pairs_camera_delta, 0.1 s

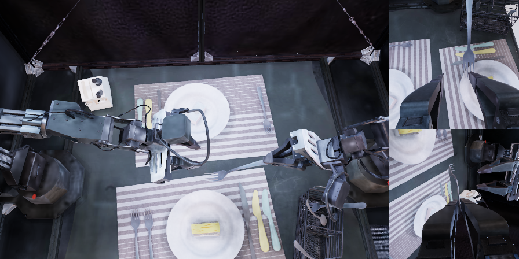R 156 65 669, -80 26 54, -60 -33 -73, 2. L 4 57 712, 81 24 54, 2 90 -43, 33. Camera 933, -2 -43 -90

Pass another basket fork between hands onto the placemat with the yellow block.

R: position x=-45 y=-14 z=+26 rotation rx=-0.6 ry=-2.6 rz=+0.0 grip=-2 | L: position x=+3 y=-6 z=-5 rotation rx=-0.1 ry=+0.6 rz=-0.9 grip=+1
